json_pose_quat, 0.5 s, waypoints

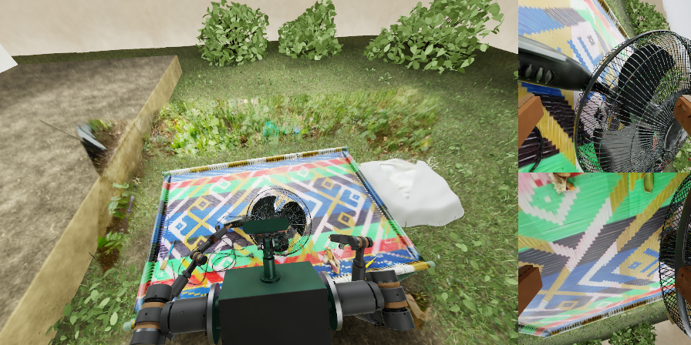R 373 -452 259, 48 18 -86, 10 96 25, 71. L 528 227 228, 72 -63 -31, -10 -52 85, 72. Camera -115 33 1442, 68 -3 -73, -8 -100 -3
{"right": {"position": [0.373, -0.452, 0.259], "rotation": [0.239, 0.079, 0.961, 0.111], "gripper": 0.071}, "left": {"position": [0.528, 0.227, 0.228], "rotation": [0.464, 0.794, 0.151, 0.364], "gripper": 0.072}}

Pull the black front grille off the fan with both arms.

{"right": {"position": [0.443, -0.329, 0.313], "rotation": [0.316, -0.074, 0.928, 0.184], "gripper": 0.072}, "left": {"position": [0.569, 0.152, 0.204], "rotation": [0.567, 0.772, 0.185, 0.222]}}
